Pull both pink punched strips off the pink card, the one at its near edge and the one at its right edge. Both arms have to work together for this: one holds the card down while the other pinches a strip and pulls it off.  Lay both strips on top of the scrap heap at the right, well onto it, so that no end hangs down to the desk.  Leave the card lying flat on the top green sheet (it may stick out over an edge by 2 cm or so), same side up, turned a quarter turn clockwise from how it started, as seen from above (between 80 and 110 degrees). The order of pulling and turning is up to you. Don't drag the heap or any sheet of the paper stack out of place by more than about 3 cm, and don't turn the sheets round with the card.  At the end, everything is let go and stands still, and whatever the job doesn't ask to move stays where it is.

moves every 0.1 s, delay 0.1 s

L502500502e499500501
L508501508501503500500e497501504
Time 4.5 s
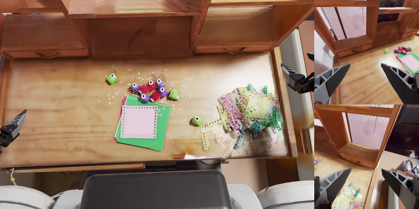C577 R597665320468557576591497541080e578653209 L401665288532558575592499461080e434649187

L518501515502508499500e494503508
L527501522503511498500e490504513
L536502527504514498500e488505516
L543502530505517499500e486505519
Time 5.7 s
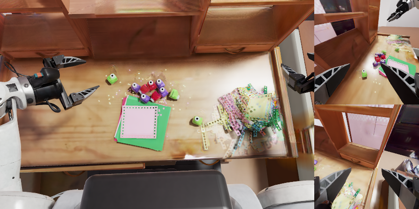C577 R597665320468557576591497541080e578653209 L458671312579550535536508407080e415650211

L547522486500523505500e482492527
L539525480499522506500e482490525
L530527477499520506500e483489523
L522529474498518506500e484488521
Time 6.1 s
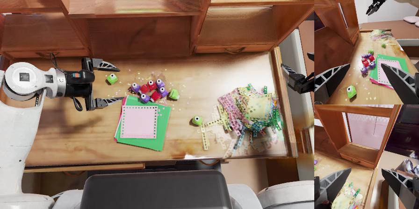C577 R597665320468557576591497541080e578653209 L475681305582556509505509401080e407647221

L514530473497517507500e485488519
L507528474497515507500e487488518
L502526477497512506500e489489514
L499523479497510505500e491490511
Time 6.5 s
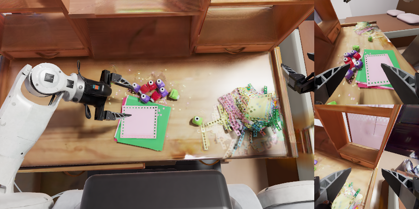C577 R597665320468557576591497541080e578653209 L479693293576563488482503402080e401642228

L497518483498508504500e492492509
L496513488498505503500e494493506
L497508493499503502500e497496504
L498503498e499498502
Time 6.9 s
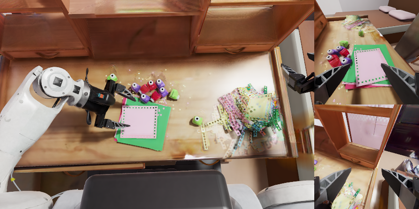C577 R597665320468557576591497541080e578653209 L478698289573565481475500403080e399640230

hold
hold
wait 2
R500500500500500500460 L500502500500500500460
R500500500500500500460 L500503499500500500460
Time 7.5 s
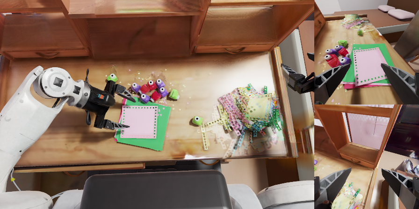C577 R597665320468557576591497541066e578653209 L478698289573566481475500403066e399639230

R500500500500500500460 L501504499500500500460
R500500500500500500478 L501504499500500500460e495494504
R500500500500500500490e506495494 L502504498500500500466e494493505
Re507494493 L499503499500500501484
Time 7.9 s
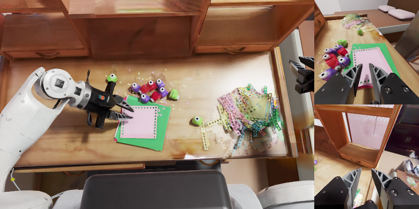C577 R597664321468556576591497541025e579652208 L478700288573566481475500403000e398638231

R500502498 L501503499
L501503500
L501503499
L501503499
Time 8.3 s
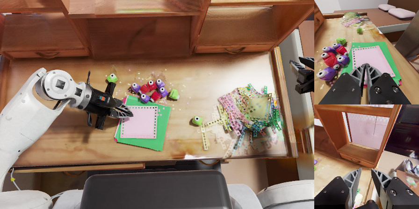C577 R597665320468557575591497541025e580652207 L478701288573566481475500403000e397638231

L501504499e497497503
L502503499e497496504
L500503499
L500503499
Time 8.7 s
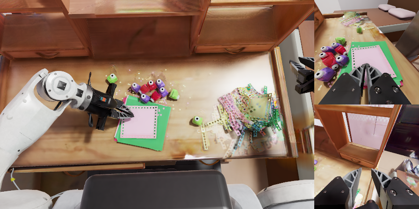C577 R597665320468557576591497541025e580651207 L479702288573566481475500403000e397637232

Re504497497 L500503499
Re505496496 L501504499
L501504498
L502503498
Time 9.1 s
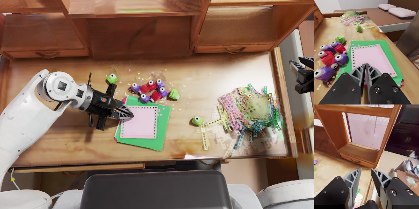C577 R597665320468557576591497541025e581651206 L478703288573566482475500403000e397637232

L501503499
L501504499
L501504499
L502504499
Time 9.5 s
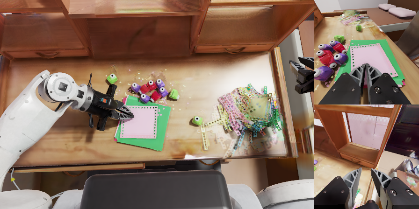C577 R597665320468557575591497541025e581650206 L478705288573566482475500403000e398638232

L502503499
L501503499
L501503499
L501504499
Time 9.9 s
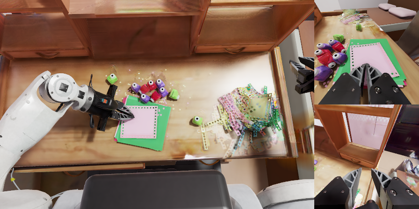C577 R597665320468557576591497541025e581650206 L478706288573566482475500403000e398638232

L501504499
L501504499
L500500500
hold
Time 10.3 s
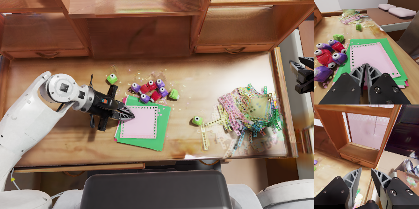C577 R597665320468557576591497541025e581650206 L479706288573566482475501403000e398638232

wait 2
L500502500
L500503500
L500503500
L500502499
L500502499
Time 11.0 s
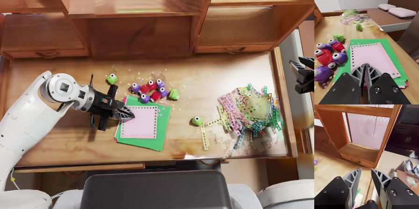C577 R597665320468557576591497541025e581650206 L479706288573566481475500403000e398638232

L500502499
L500502499
L500502499
L500502499
L500502499
R497501501e500500500 L500502499
R490504504499497500500e501500502 L500502499
R479508507498494499500e502500504 L500502499
R470511510498492498500e502501505 L500502499
R460513511498490498500e502501506 L500502499
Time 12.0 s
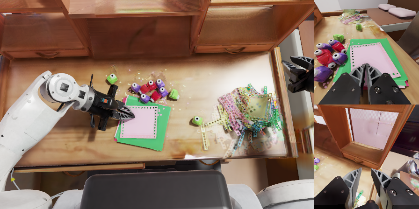C577 R589668322463560572588498547025e582650207 L479706288573566481475500403000e398638232

R451515511497488498500e503501508 L500502499
R443517510497486497500e504500509 L500502499
R437519507497484497500e505500509 L500502499
R433520501497483497500e505500510 L500502499
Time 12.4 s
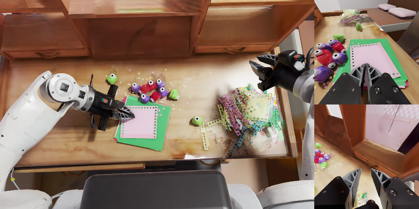C577 R565677324452564560577498564025e583651210 L479706288573566481475500403000e398638232

R430520495497482496500e505500510 L500502499
R428521489498481496500e505500510 L500502499
R428521482498481496500e505499510 L500502499
R429521475498480496500e505499510 L500502499
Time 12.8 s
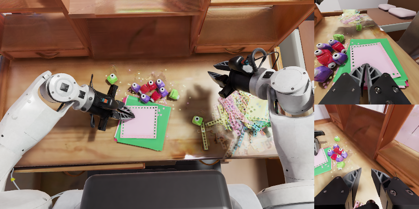C577 R531688316441570540554497584025e585650214 L479706288573566481475500403000e398638232

R433519469498480496500e505499510 L500502499
R438518464499481496500e505499509 L500502499
R443517460499482497500e505498508 L500502499
R450516456498483498500e505498508 L500502499
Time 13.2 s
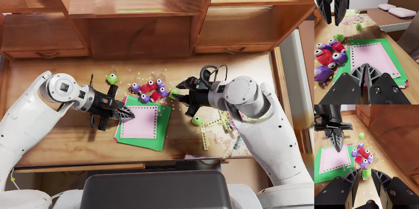C577 R508695301436574523532498595025e586650217 L479706288573566481475500403000e398638232

R457513456499484498500e505498507 L500502499
R463511457499485498500e504498506 L500502499
R470510460499487498500e503499506 L500502499
R477508466500489498500e503499505 L500502499
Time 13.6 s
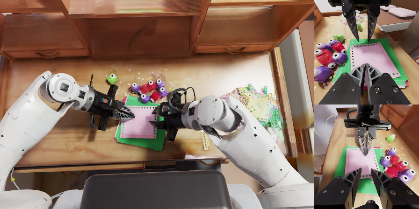C577 R493701281435576507511500599025e588649219 L479706288573566481475500403000e398638232

R482505471500491499500e503499504 L500502499
R488503479500494500500e502499503 L500502499
R494502489500496500500e502499502 L500502499
R498501497e501500502 L500502499
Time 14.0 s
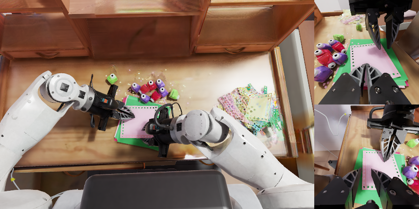C577 R488702271435576500501501600025e589649221 L479706288573566481475500403000e398638232

L500502499
L500502499
L500502499
L500502499
L500502499
L500502499
L500502499
L500502499
R499501500 L500502499
R498503500 L500502499
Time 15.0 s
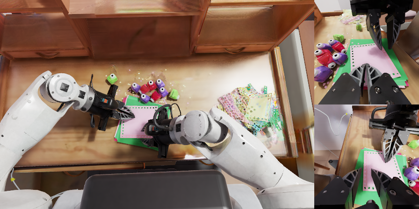C577 R488703272435576500501500600025e589649221 L479706288573566481475500403000e398638232

R497503500 L500502499
R497502500 L500502499
R496502500501501500500 L500502499
R496503500 L500502499
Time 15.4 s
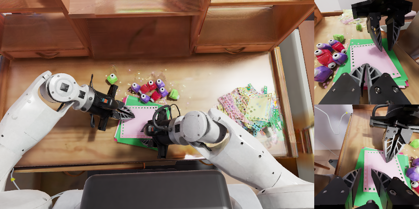C577 R487704272436577501501500600025e588649221 L479706288573566481475500403000e398638232

R496504499 L500502499
R498504500 L500502499
R498504500 L500502499
R498503500 L500502499
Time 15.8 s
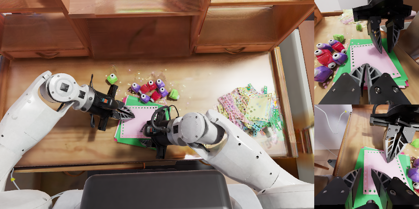C577 R486706271436577501501500600025e587650221 L479706288573566481475500403000e398638232

R499503499 L500502499
R499504500 L500502499
R499503500 L500502499
R500500500 L500502499
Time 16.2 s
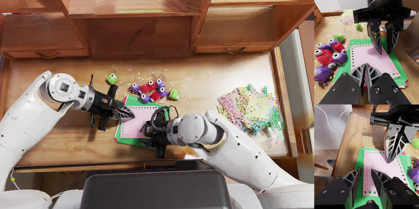C577 R486706272435576501501499600024e587650221 L479706288573566481475500403000e398638232

L500502499
L500502499
L500502499
R500501500 L500502499
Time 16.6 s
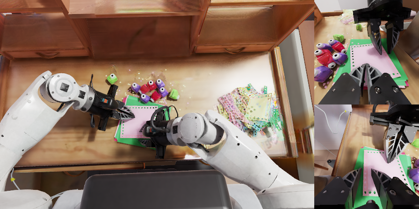C577 R486706272435576501501499600024e587650221 L479706288573566481475500403000e398638232

L500502499
R500501500500500500476 L500502499
R500501500500500500476 L500502499
R500501500501500500489 L500502499
R500501501501500500491 L500502499
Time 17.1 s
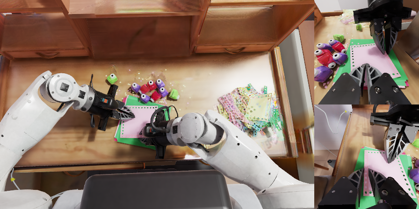C577 R486706271435576501501500600010e587650221 L479706288573566482475501403000e398638232

R500501501500500500491 L500502499
R500501501500500500491 L500502499
R500498501 L500502499
R500496501 L500502499
R500491501 L500502499
R500486501 L499502499
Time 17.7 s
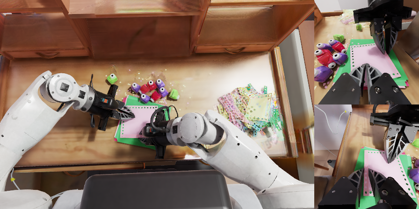C577 R486705271436576501501500600010e588650221 L479706288573566482475501403000e398638232

R508473500 L499502499
R517463500 L500502499
R521460499 L500502499
R521461498 L500502499
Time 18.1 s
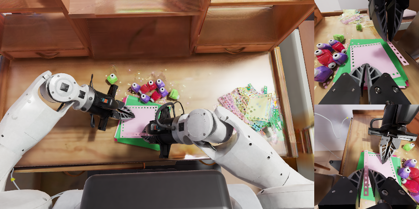C577 R491692272435576501502500600010e592647221 L479706288573566482475501403000e398638232

R513477498 L499502499
R505493499 L499502499
R500499498 L500502499
L500502499
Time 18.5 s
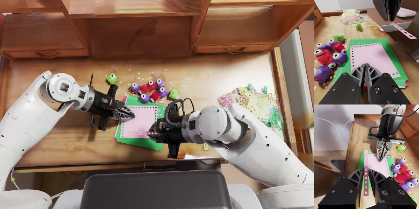C577 R494687272435576501501500600010e596644221 L479706288573566482475501403000e398638232

L500502499
R499498499 L499502499
L499502499
L500502499
L500502499
L500502499
R499498505501501501491e498501499 L499502499
R498492519503506503491e492506494 L499502499
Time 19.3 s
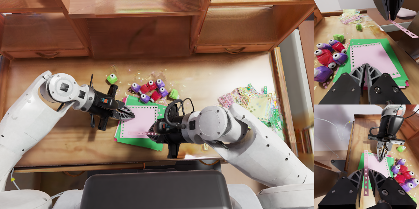C577 R494686272435576502501499600010e594645220 L479706288573566482475501403000e398638232

R498484537505514505491e483512488 L500502499
R503478552507522507491e473517481 L500502499
R514475562508529509491e464519474 L500502499
R532477565506534509491e457518469 L499502499
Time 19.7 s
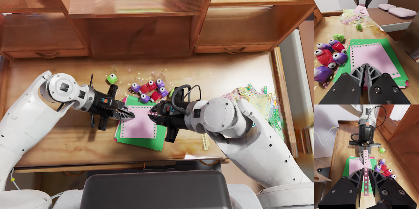C577 R497678293433569528530490595010e586649214 L479706288573566482475501403000e398638232

R553484561504539508491e450516466 L499502499
R575494551501544506491e445511464 L500502499
R594508530497546505491e442505463 L500502499
R606520507494546502491e441498464 L500502499
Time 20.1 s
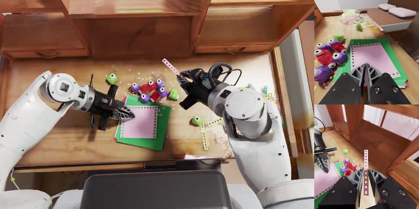C577 R527674316458563565579491560010e567653201 L479706288573566482475501403000e398638232

R609532481490545500491e442493467 L499502499
R602536459489542499491e445488471 L499502499
R590537443487537497491e451485475 L500502499
R571533437487530497491e459485482 L500502499
